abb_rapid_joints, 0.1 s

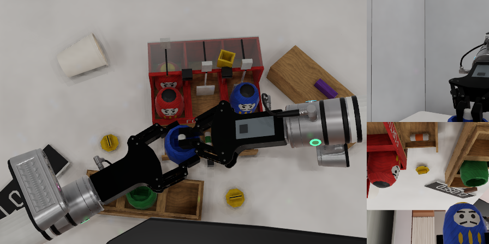R joints 20 86 58 85 -54 52 88, 291 0 214, 9 93 -36, -100 9 -1, 10. L joints 4 -113 -68 -63 45 -65 129, 291 10 186, 42 -91 1, -91 -42 0, 52. Camera 105 21 764, 36 -3 -93, -8 -100 0
T_ROB_R: MoveAbsJ [20.3,86.3,57.7,85.0,-53.9,51.7,87.9], vmax, fine, tool0;
T_ROB_R: g_MoveTo 10.0;
T_ROB_L: MoveAbsJ [3.8,-113.4,-68.2,-62.8,45.3,-65.3,129.0], vmax, fine, tool0;
T_ROB_L: g_MoveTo 52.0;

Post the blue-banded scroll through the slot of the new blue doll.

T_ROB_R: MoveAbsJ [20.2,86.3,57.7,85.1,-54.0,51.7,87.7], vmax, fine, tool0;
T_ROB_R: g_MoveTo 22.5;
T_ROB_L: g_MoveTo 10.6;
